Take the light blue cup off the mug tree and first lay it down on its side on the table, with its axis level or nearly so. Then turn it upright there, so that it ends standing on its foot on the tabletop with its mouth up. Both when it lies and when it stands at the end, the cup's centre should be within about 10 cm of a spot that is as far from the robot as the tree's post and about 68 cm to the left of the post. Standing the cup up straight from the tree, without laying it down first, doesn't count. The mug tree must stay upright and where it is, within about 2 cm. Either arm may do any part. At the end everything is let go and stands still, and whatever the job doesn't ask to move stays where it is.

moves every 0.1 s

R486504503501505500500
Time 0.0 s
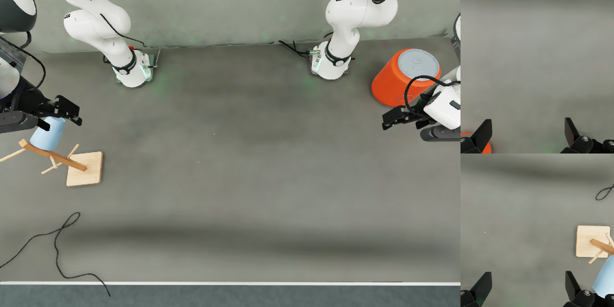C570 R381641321505600495401504488089e360592441 L613654321498600505400498500089e620594436

R472508507503510501500
R459512510504515501500
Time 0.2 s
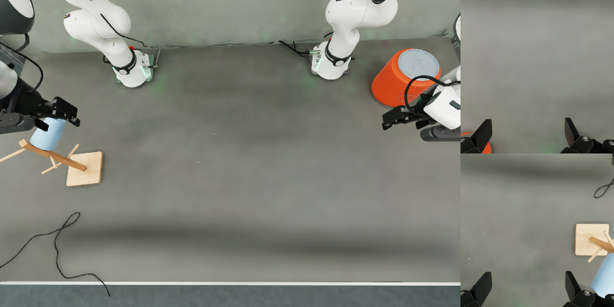C570 R377642321505600496400504492089e360592441 L613654321498600505400498500089e620594436

R465509510504513501500
R463508513504514501500
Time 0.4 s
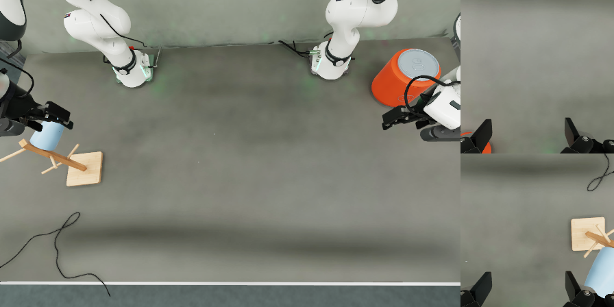C570 R371644322505600498400505498089e359592441 L613654321498600505400498500089e620594436

R462508516504515501500
R458509518505518502500
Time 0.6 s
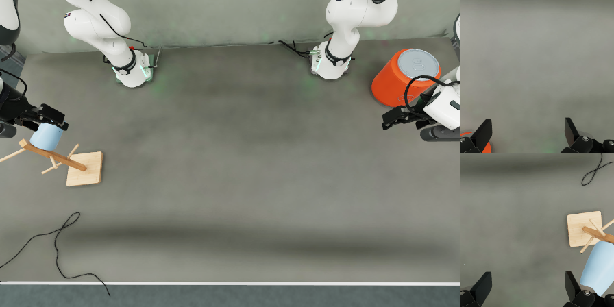C570 R366646322505600499400505505089e358592441 L613654321498600505400498500089e620594436

R467506517504514502500
R465506518504514502500
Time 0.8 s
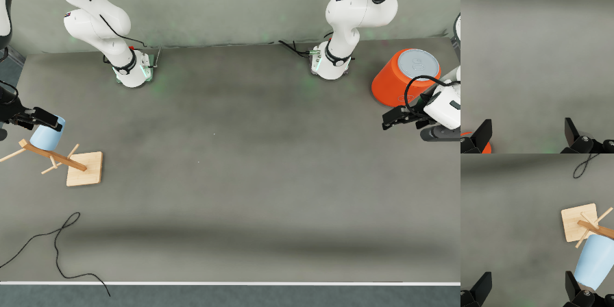C570 R361648323505600501401505512089e357592441 L613654321498600505400498500089e620594436

R462507519504515502500
R456508521505517502500
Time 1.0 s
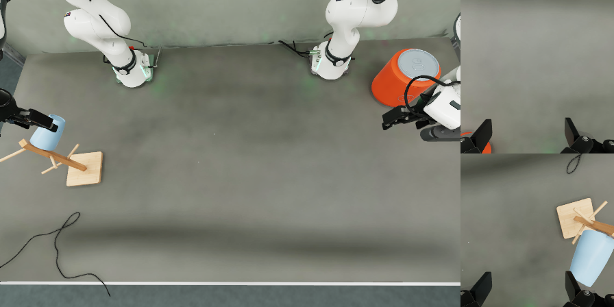C570 R356649325505600503402504519089e357592441 L613654321498600505400498500089e620594436

R465506518504513502500
R464506519504514502500
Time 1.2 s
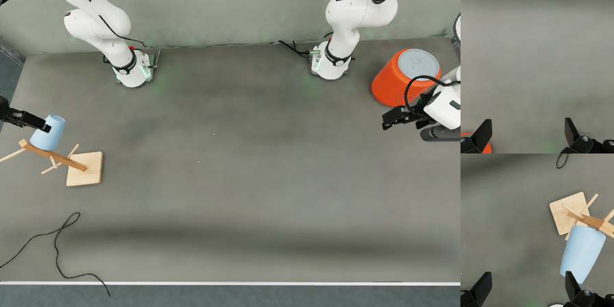C570 R350651326505600505403504526089e356592441 L613654321498600505400498500089e620594436

R463507519504515501500
R458509520505517501500
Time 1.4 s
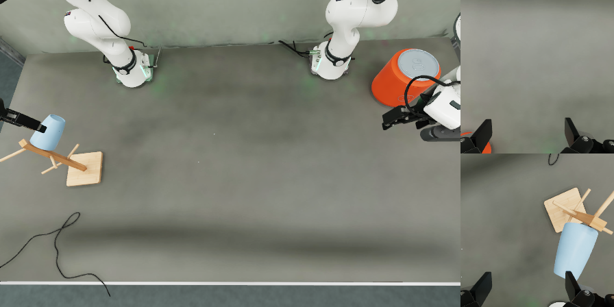C570 R345652327506600506405504532089e355592441 L613654321498600505400498500089e620594436

R454512520506519501500
R455515519506519500500
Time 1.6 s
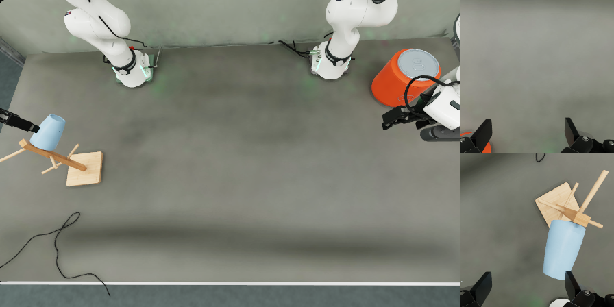C570 R338654330507599508409503541089e354592441 L613654321498600505400498500089e620594436

R460515517506518500500
R472512512505513500500
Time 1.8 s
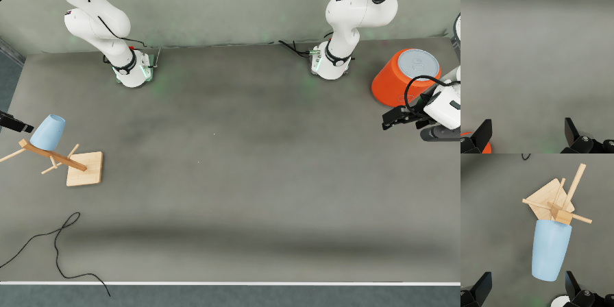C570 R332656332508599509412503548089e353592441 L613654321498600505400498500089e620594436

R482515509504512500500
R490516507504510500500
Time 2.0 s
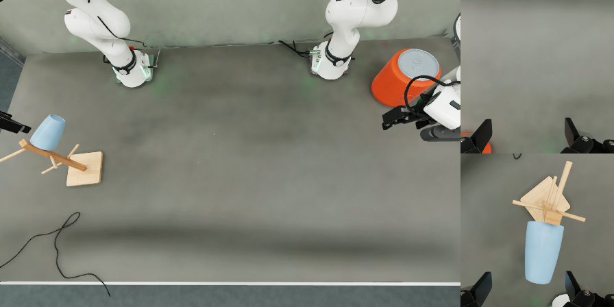C570 R329658333509599511415502552089e353593441 L613654321498600505400498500089e620594436

R494517506503510500500
R494516504502509500500
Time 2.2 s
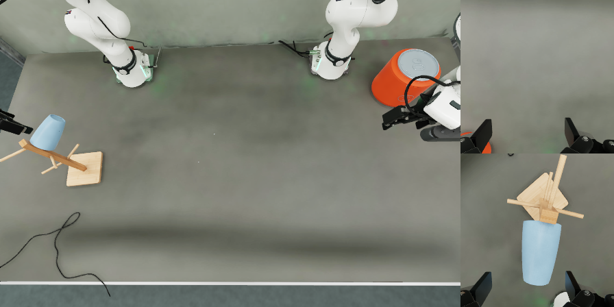C570 R328661334509599513417501556089e353593440 L613654321498600505400498500089e620594436

R494513503501508500500
R494511502501507500500
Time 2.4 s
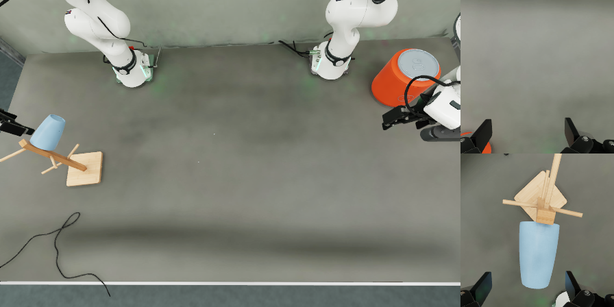C570 R327663334509599513418500558089e353593440 L613654321498600505400498500089e620594436

R495510502500507499500
R495509501500507499500
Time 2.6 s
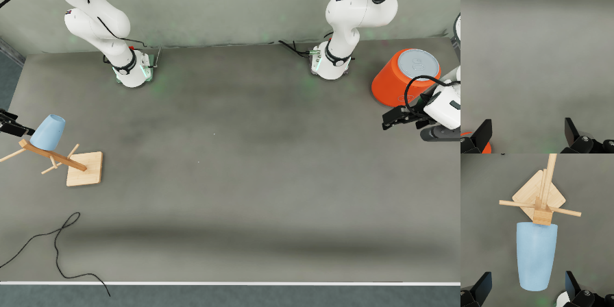C570 R327664335510599514420499560089e353593440 L613654321498600505400498500089e620594436

R496509501500507499500
R497508500500506499500
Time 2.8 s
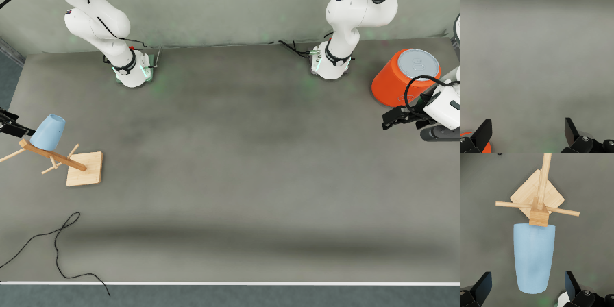C570 R326666335510599514421499561089e352593440 L613654321498600505400498500089e620594436

R499505499500504499500
R500503498499503499500
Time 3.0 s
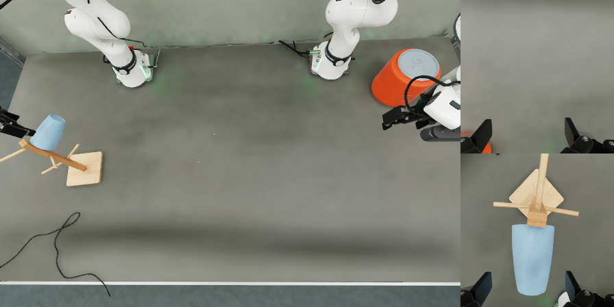C570 R325667335510598514421499562089e352593440 L613654321498600505400498500089e620594436

R501501498499503499500
R501500498499503499500
R501500499499503499500
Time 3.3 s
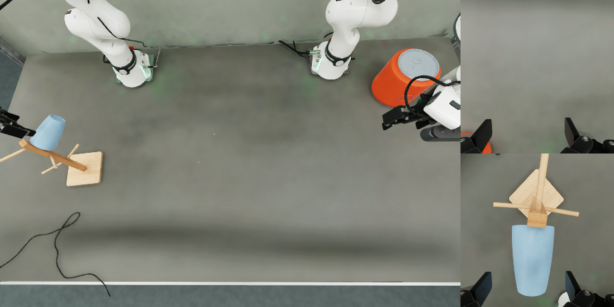C570 R325667335510598514421499562089e352593440 L613654321498600505400498500089e620594436

R501500499499503499500
hold
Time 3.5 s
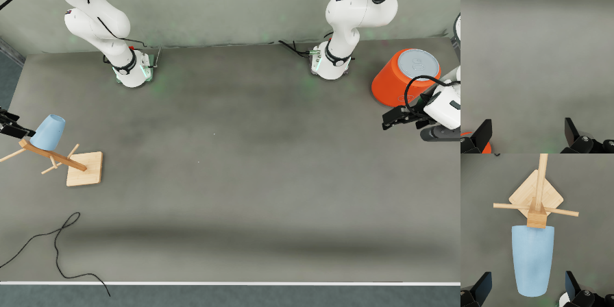C570 R325667335510599514422499563089e352593440 L613654321498600505400498500089e620594436

hold
hold
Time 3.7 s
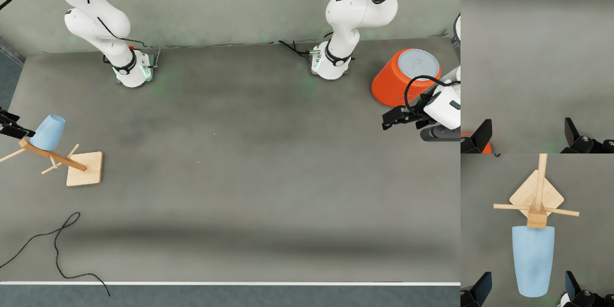C570 R325667335511599514423499564089e352593440 L613654321498600505400498500089e620594436

hold
hold
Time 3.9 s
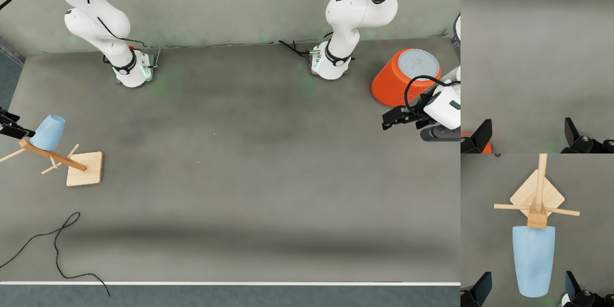C570 R325667335511598513423500564089e352593440 L613654321498600505400498500089e620594436

hold
hold
R500513503499500501500
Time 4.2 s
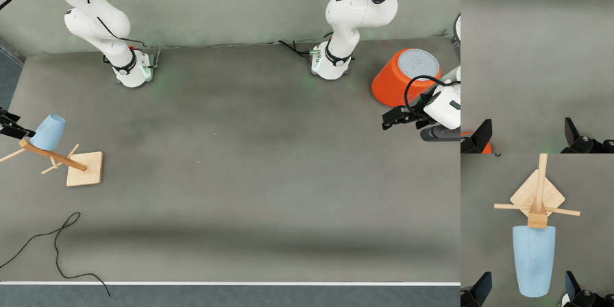C570 R325667335511599513423500564089e352593440 L613654321498600505400498500089e620594436

R500527505498501501500
R502538508
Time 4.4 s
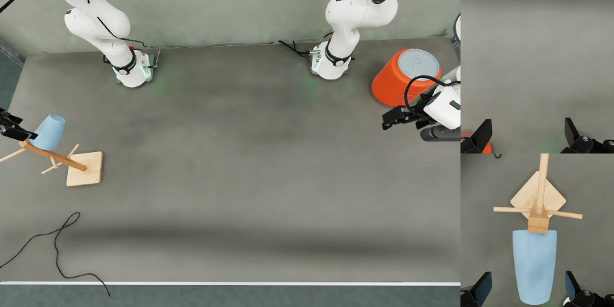C570 R325671334511599512423500564089e352593440 L613654321498600505400498500089e620594436

R503539511
R503527511
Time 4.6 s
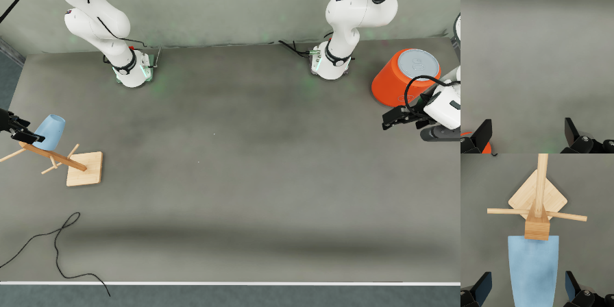C570 R325678335511599512424500565089e352593440 L613654321498600505400498500089e620594436

R504520510
R503514508
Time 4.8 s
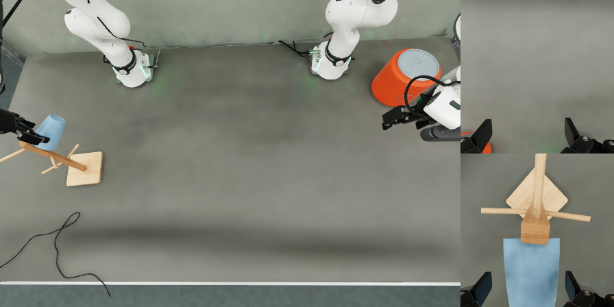C570 R326682336511599512424500565089e352593440 L613654321498600505400498500089e620594436

R503512508
R503509507
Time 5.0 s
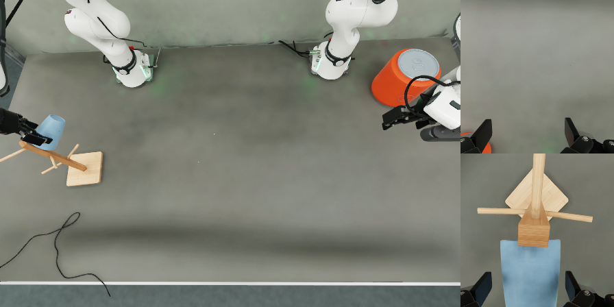C570 R326685336511599512424500565089e352593440 L613654321498600505400498500089e620594436

R504507506
R503506505
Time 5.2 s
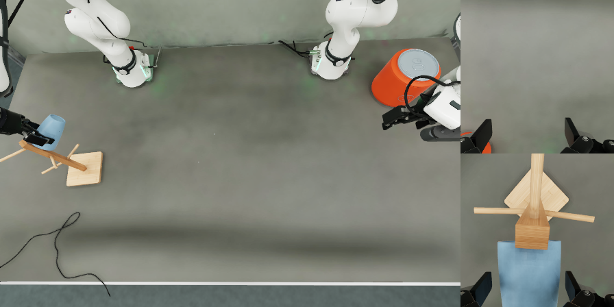C570 R326686337511599512424500565089e352593440 L613654321498600505400498500089e620594436

R503505505
R504505505
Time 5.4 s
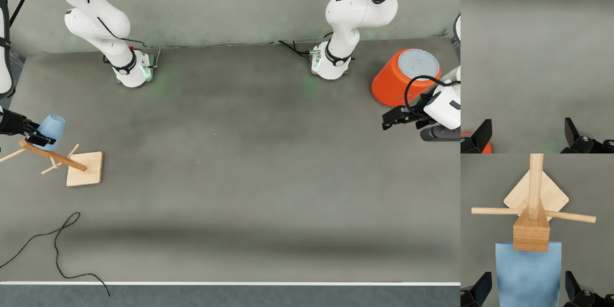C570 R326688337511599512424500565089e352593440 L613654321498600505400498500089e620594436

R504505505
R504504504
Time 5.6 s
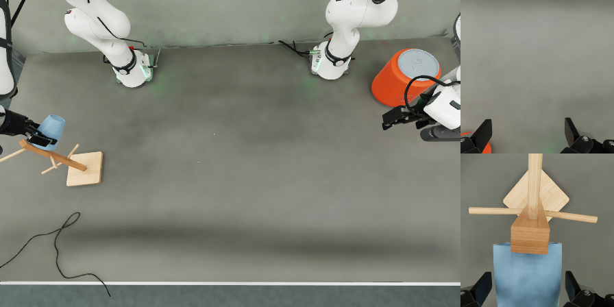C570 R326689337511599512424500565089e352593440 L613654321498600505400498500089e620594436

R504501504
R503499503
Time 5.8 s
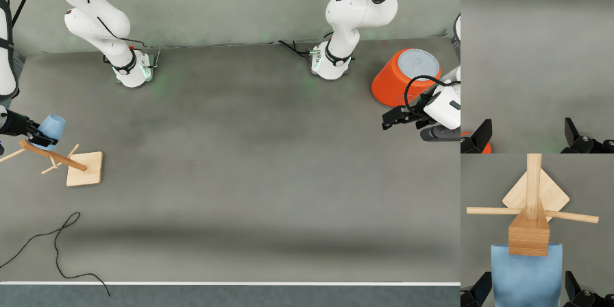C570 R326690337511599512424500565089e352593440 L613654321498600505400498500089e620594436

R503497503
R503496502
